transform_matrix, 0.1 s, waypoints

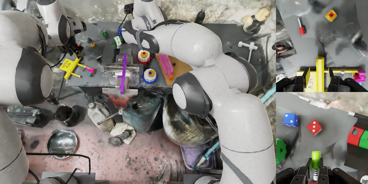R 766 2 69, 24 8 -97, 32 -95 0, 18. L 645 331 61, 0 -1 -100, -38 -92 1, 41. Camera 72 -2 922, 39 0 -92, 2 -100 1
right matrix: 0.915 0.322 0.245 0.766 0.311 -0.947 0.082 0.002 0.258 0.001 -0.966 0.069; gripper: 0.018
left matrix: 0.925 -0.381 0.001 0.645 -0.381 -0.925 -0.006 0.331 0.003 0.005 -1.000 0.061; gripper: 0.041

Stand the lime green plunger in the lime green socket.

right matrix: 0.849 0.478 0.224 0.758 0.501 -0.864 -0.054 -0.005 0.168 0.158 -0.973 0.141; gripper: 0.000
left matrix: 0.929 -0.371 0.009 0.645 -0.371 -0.929 -0.003 0.331 0.010 -0.001 -1.000 0.061
